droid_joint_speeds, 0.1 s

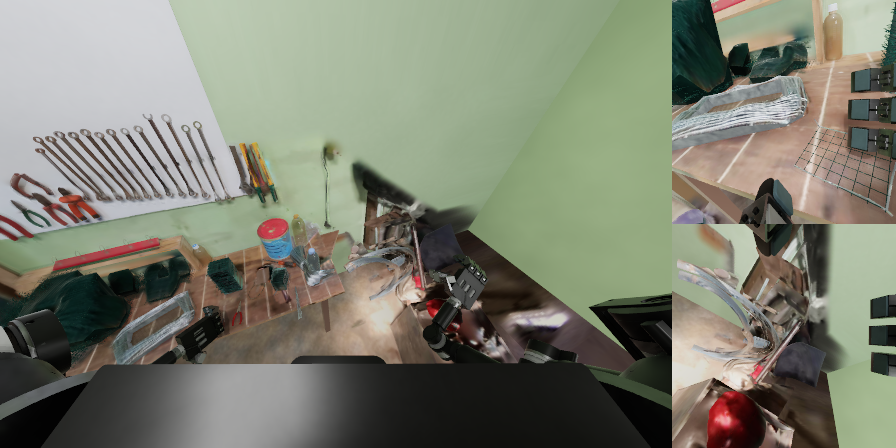R joints 105 -69 -125 -33 97 -92 -13, 524 -481 235, 61 19 -77, -19 98 9, 114, tips -112 -40 144, -161 -173 131, -137 -196 131, -110 -214 122. L joints -53 -75 -145 52 -120 -66 17, 320 651 40, 14 88 -45, 99 -10 12, 92, tips -112 51 140, -140 150 135, -118 175 136, -92 193 128. Torso joints 164. Base. Camera 40 2 991, 73 1 -68, 0 -100 -1

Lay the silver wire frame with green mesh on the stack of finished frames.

[0.00, 0.00, 0.00, 0.00, 0.00, 0.00, 0.00, 0.00, 0.000, 0.000, 0.000, 0.000, 0.000, 0.000, 0.000, 0.000, 0.000, 0.000, 0.000, 0.000, 0.13, -0.04, 0.14, 0.09, -0.20, 0.07, 0.11, 0.19, 0.000, 0.000, 0.000, 0.000, 0.000, 0.000, 0.000, 0.000, 0.000, 0.000, 0.000, 0.000, 0.000, 0.000, 0.000, 0.00]
